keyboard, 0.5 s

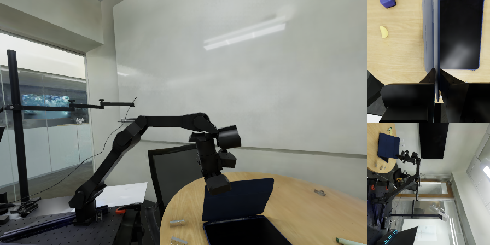R 95 263 484, 20 96 21, 10 19 -98, 2. Camera 436, 0 7 100, 100 4 0

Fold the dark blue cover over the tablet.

> d2 f15 s26 x2
